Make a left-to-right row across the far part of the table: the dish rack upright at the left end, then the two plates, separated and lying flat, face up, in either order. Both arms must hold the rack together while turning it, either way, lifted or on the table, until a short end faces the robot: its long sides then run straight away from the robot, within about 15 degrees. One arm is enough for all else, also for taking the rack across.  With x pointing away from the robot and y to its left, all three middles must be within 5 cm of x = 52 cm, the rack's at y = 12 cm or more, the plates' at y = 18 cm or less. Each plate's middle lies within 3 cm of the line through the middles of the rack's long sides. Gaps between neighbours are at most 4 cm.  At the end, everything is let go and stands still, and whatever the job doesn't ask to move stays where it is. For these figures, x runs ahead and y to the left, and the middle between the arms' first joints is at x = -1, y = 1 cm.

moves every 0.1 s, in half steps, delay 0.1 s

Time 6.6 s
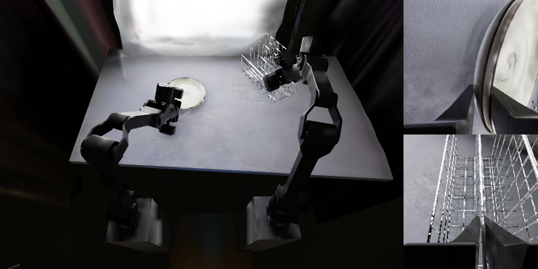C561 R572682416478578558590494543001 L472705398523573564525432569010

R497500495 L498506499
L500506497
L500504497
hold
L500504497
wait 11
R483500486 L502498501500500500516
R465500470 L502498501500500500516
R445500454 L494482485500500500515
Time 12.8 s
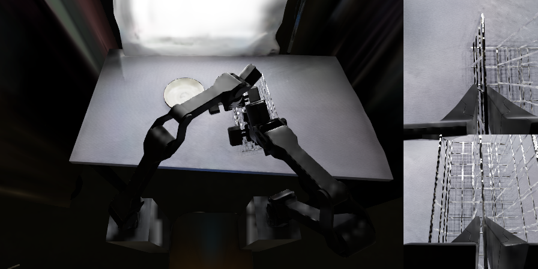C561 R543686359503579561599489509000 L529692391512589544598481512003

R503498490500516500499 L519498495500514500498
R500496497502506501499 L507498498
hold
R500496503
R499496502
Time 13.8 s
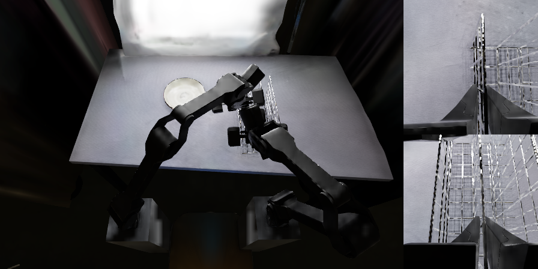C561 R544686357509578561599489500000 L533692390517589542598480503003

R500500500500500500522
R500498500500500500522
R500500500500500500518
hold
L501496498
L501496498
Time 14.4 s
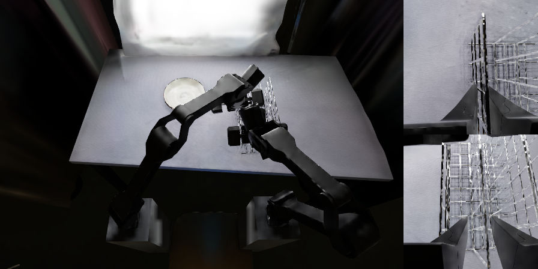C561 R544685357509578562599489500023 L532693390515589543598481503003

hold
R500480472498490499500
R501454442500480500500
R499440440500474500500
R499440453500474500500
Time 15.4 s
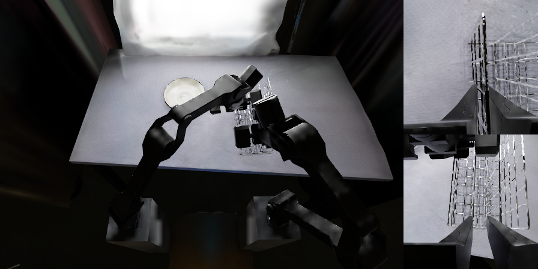C561 R544660345499581558600497506010 L527691387516589543598481502003

R491476511492518514500 L404490460
R483490522490520515500 L400494456499500504498
R479492529490520515500 L401496454
R477496533490520515500 L401496454
R475498534490520515500 L399496453500500503498
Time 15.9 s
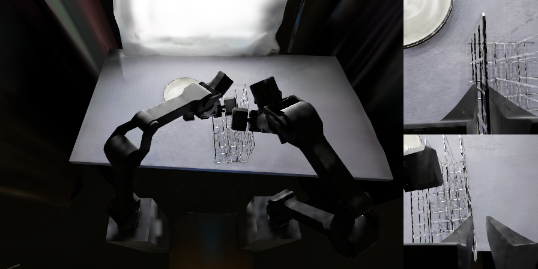C561 R541657350498585553599508490013 L505688378514589543599483502003

R473506537489520517500 L398496457
R470512540489522517500 L396498463500502503498
R467518545490522515500 L396500476499502504498
R465520547490522515500 L392500485
R463522550489522517500 L391500492
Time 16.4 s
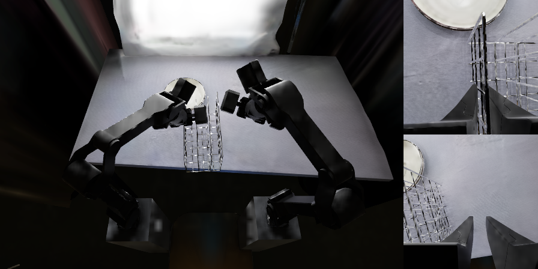C561 R533660361497589545593520468013 L476686370513589543599484502003

R461526548489522517500 L390502494500500503498
R461526548489522517500 L391504495
R461526546491520518500 L391504495499500504498
R458526543492520517500 L392502501
R454530542490520515500 L394500508
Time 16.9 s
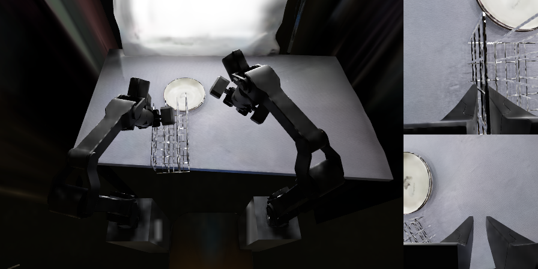C561 R524667371492592538583527451013 L452686369513590543599485502003

R451532543490520515500 L396500525499500502498
R451534543490520515500 L400500538
R448536543492518514500 L413500558
R446536539492516514500 L421502570
R447536537493516512500 L440504585
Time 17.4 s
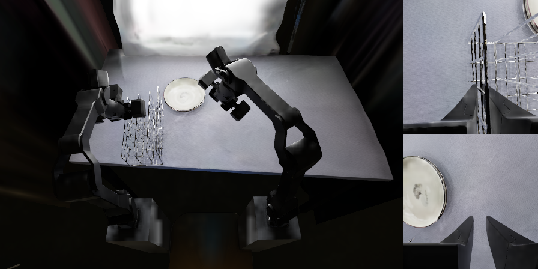C561 R513676381488594533569531435013 L428686378513590542599485503003

R450534537493516512500 L452502595
R451532533494514511500 L476502604
R452530531494512511500 L489504607
R456528526494510508500 L501510608
R457524525495510509500 L505514606
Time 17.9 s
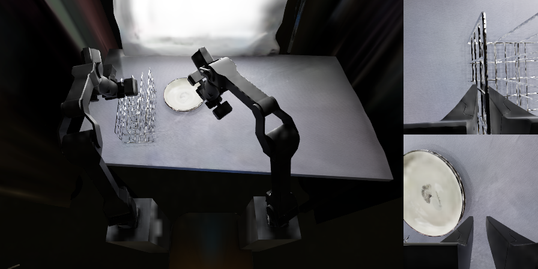C561 R501685389484594529558533425013 L420687404513590542599484502003

R463522521497510508500 L507520603
R463522517496508505500 L508530599
R477510510 L506532576
R490502503 L505532555
R497500500 L500520526
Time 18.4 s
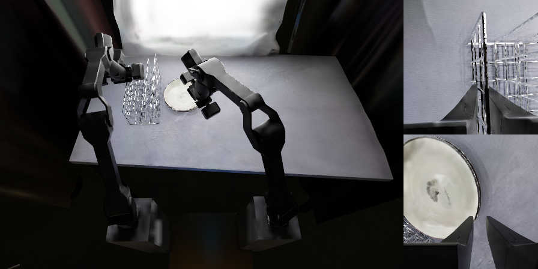C561 R493690393482594527551533421013 L422695427514590541599484502003

L498508509
L498504499
L501506498
L501506498
L498508499
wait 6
R498522506 L501500498499502502521
R496544515 L501500498500500500521
R493562518 L500500500500500500518
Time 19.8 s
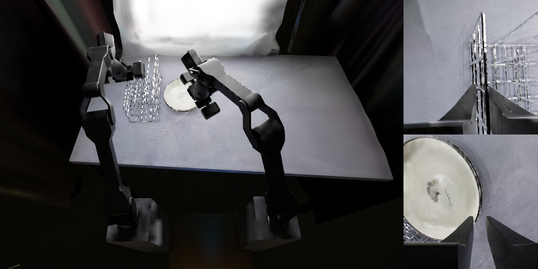C561 R492692394482594528551533421013 L422696429514590541599484502015

R491562518
R493550515 L496472492
R494536511 L495454481
R498516506 L493430464
R500506503 L492414455
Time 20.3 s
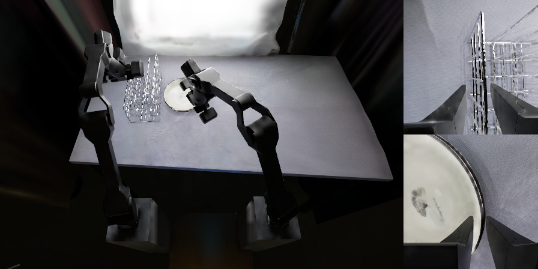C561 R491704397482594528551533421013 L421690426513590541599484503023

R500500500499500502487 L496414441500500500540
R500500500499500502487 L499418430500500500540
L501430432502502501540
L501440437500502500528
L500456452500500500515
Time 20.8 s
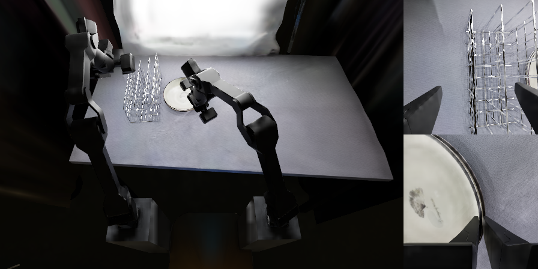C561 R491704398482594527551533421003 L420670412513590542599484502077

L499464463
L499482482
L501494493
hold
hold
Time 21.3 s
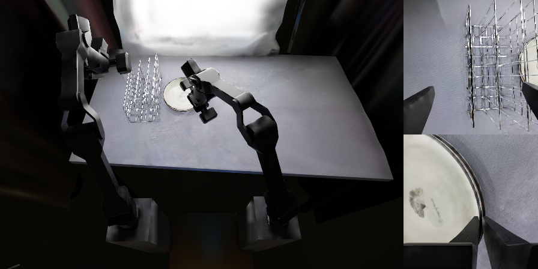C561 R491704398482594527551533421003 L420664406513590542599484503087

hold
hold
R503486492
R507470488
R513466477
R517470472
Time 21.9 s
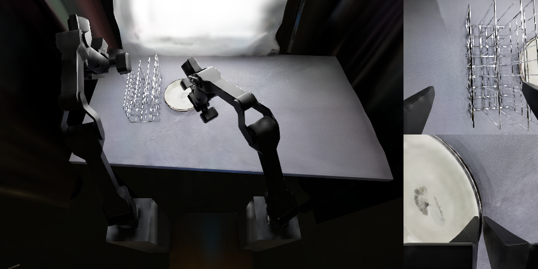C561 R492701396482595527551533420003 L420663406513590542599484502087

R516482477
R511492483
R505498491500500500515
R500498497502500501515
R500498497500500500513
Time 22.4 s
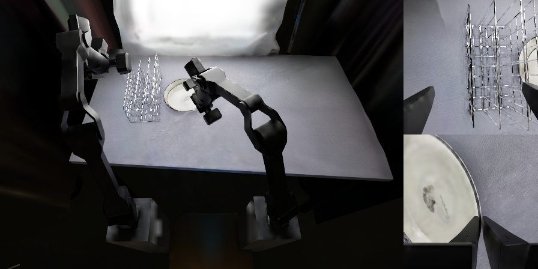C561 R494698392482594527551533420020 L420663406513590542599484502087

hold
hold
hold
hold
R498512506
R493528512
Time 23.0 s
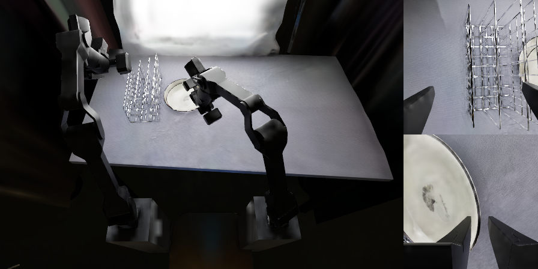C561 R494698392482594527551533420017 L420663406513590542599484502087

R494526511
R496516505
R499506502500500500483
R499502502500500500483
R499500502501500498495
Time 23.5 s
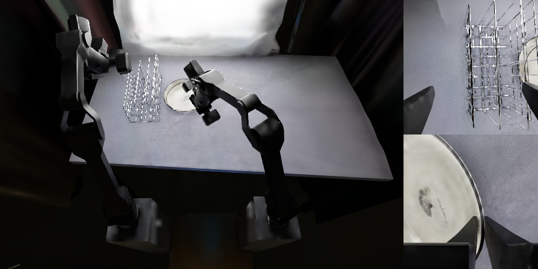C561 R493702394481594527551533421005 L420663406513590542599484502087

hold
hold
R500488500511500509496
R499474502525500517496
R499466502532500521496
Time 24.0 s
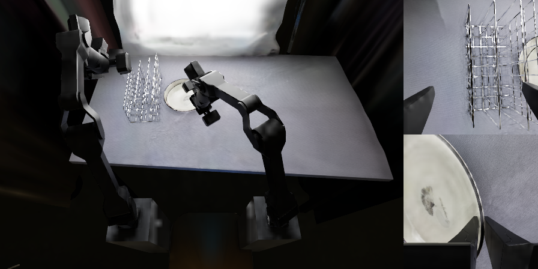C561 R493700394477591535549542423003 L420663406513590542599484502087

R499464502532500521497
R498466503528500517497
R500472503521500512497
R499482502512500507497
R499490502505500504497
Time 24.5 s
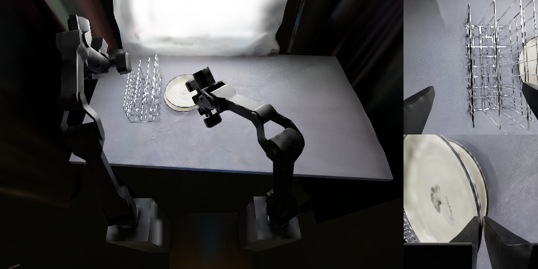C561 R493694394467579551543561433003 L420663406513590542599484502087

R499496502
R500496503
R499494502
R499494502
R499494502
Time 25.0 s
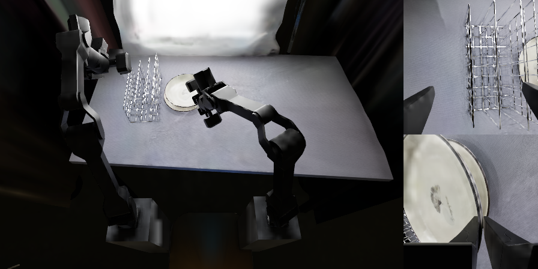C561 R493694394466579551543561433003 L420663406513590542599484502087

hold
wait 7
R533502503501508498497
R562500506501516498497
R592508510498526499497
R604510511500530500497
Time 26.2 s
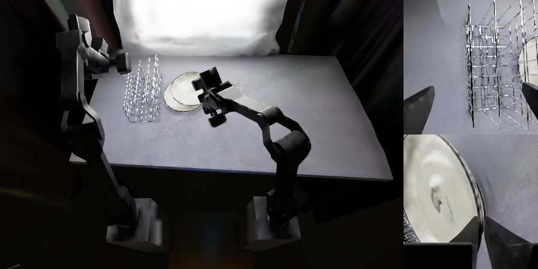C561 R503694395472579555537562430003 L420663406513590542599484502087

R607522511500528500497
R604528511500528500497
R592542510496522499497
R582556506493516499497
R556554504492508497497
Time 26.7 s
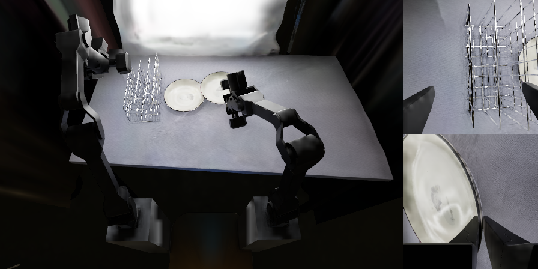C561 R526700398484579559521561423003 L420663406513590542599484502087

R537548501492502497497
R517524501
R506510499
hold
hold
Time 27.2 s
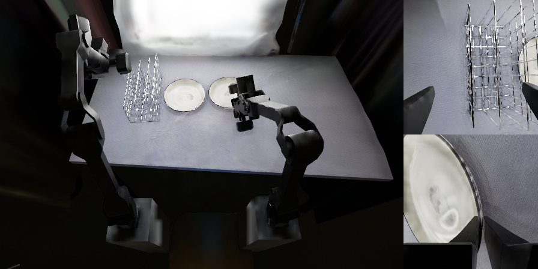C561 R532707398485582556520558421003 L420663406513590542599484502087

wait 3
R501502498500500500514
R501502498500500500514
R500502500500500500512
hold
hold
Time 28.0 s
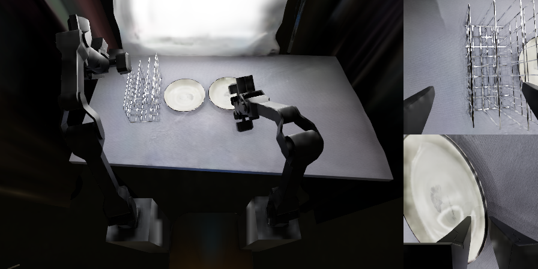C561 R532707398485581556520558421017 L420663406513590542599484502087

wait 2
R505474481
R510448462
R511426455
R512422456
R509432466500500500540
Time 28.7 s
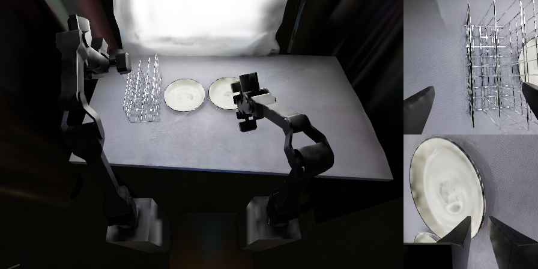C561 R534694391485581556520558421017 L420663406513590542599484502087

R506446477500502500540
R503472487500500500540
R501492496500500500534
R498502499497500500520
hold
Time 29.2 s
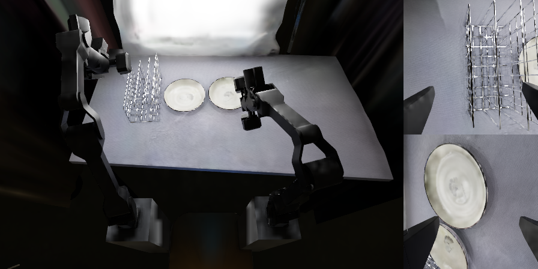C561 R535687388486581557520558421084 L420663406513590542599484502087

hold
hold
hold
hold
hold
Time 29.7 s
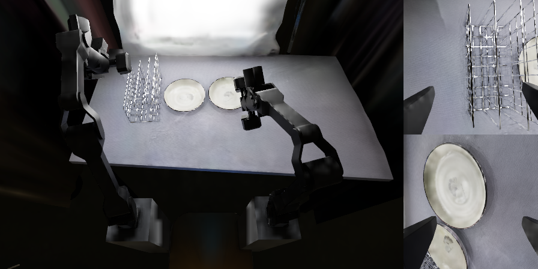C561 R535687388486582556520558421086 L420663406513590542599484502087

hold
hold
hold
hold
hold
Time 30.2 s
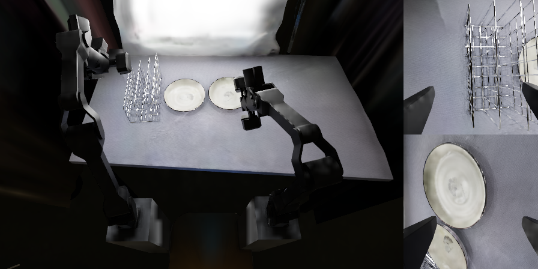C561 R535687388486582556520558421086 L420663406513590542599484502086

hold
hold
hold
hold
hold
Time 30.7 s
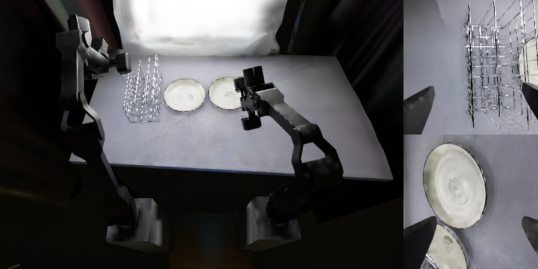C561 R535687388486582556520558421086 L420663406513590542599484502086

done
